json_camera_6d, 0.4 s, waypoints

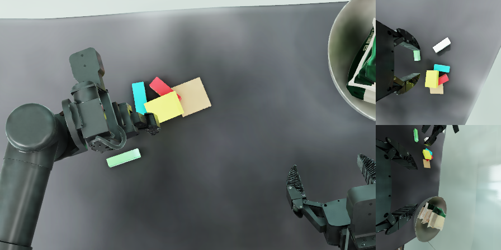R 234 59 1012, -13 -68 72, 98 -18 1, 105. L -111 22 1162, 17 16 97, 94 -34 -11, 78. Camera 1215, 0 -18 -98
{"right": {"position": [0.234, 0.059, 1.012], "rotation": [-0.121, -0.707, -0.697, 0.984, -0.177, 0.009], "gripper": 0.105}, "left": {"position": [-0.111, 0.022, 1.162], "rotation": [-0.308, -0.928, 0.209, 0.935, -0.336, -0.112], "gripper": 0.078}}

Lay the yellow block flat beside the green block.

{"right": {"position": [0.234, 0.059, 1.012], "rotation": [-0.121, -0.707, -0.697, 0.984, -0.177, 0.009], "gripper": 0.105}, "left": {"position": [-0.073, -0.023, 1.144], "rotation": [-0.390, -0.919, -0.055, 0.862, -0.343, -0.372], "gripper": 0.079}}
